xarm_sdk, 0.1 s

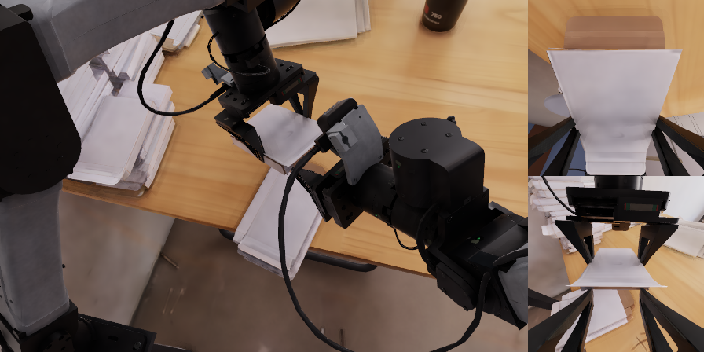R 289 22 123, 50 75 -43, 83 -56 0, 62. L 327 78 113, -26 -32 -91, 82 -57 -3, 86. Camera 40 -10 558, 43 19 -88, 23 -97 -10
right.set_servo_cartesian([289.0, 21.6, 122.9, 179.7, -64.7, 56.4])
right.set_gripper_position(533)
left.set_servo_cartesian([327.1, 77.8, 112.6, -177.9, 24.5, 56.3])
left.set_gripper_position(749)

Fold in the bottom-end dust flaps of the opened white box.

right.set_servo_cartesian([280.9, 8.2, 137.1, 179.0, -65.2, 57.0])
right.set_gripper_position(484)
left.set_servo_cartesian([326.3, 75.3, 113.5, -178.1, 25.5, 56.3])
left.set_gripper_position(724)
